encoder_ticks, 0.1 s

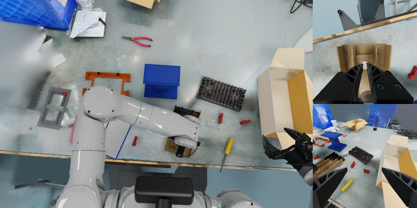R joints 11 57 -6 -128 55 31 47, 256 -423 242, 77 28 -58, 35 -94 2, 89. L joints -1 -87 21 -106 5 0 -70, 239 -85 48, 0 0 -100, 23 97 0, 16. Camera 99 18 1038, 31 2 -95, 5 -100 0
2171,2699,1978,587,2674,2402,2586,89,2032,1061,2284,845,2106,2048,1251,16

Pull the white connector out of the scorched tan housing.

2171,2699,1978,587,2674,2402,2586,89,2000,1079,2250,825,2075,2043,1225,0
